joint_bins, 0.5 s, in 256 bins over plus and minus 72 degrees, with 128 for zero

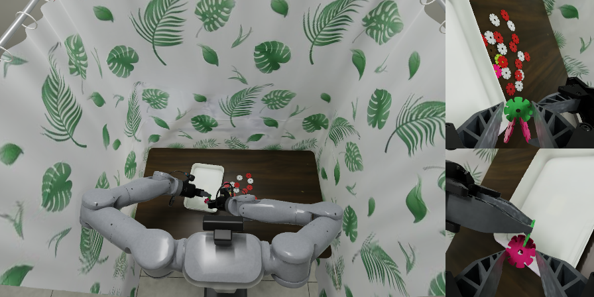R joints -42 -46 -2 -120 106 7 -35, 304 78 119, 33 65 -69, 38 -76 -53, 31. L joints 10 -29 33 -96 -108 25 -29, 331 93 117, 1 -81 -58, -38 -54 75, 31. Camera -122 -12 1320, 52 3 -85, 3 -100 -1

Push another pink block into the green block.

127 128 128 128 127 127 128 148 128 128 128 128 128 128 128 79
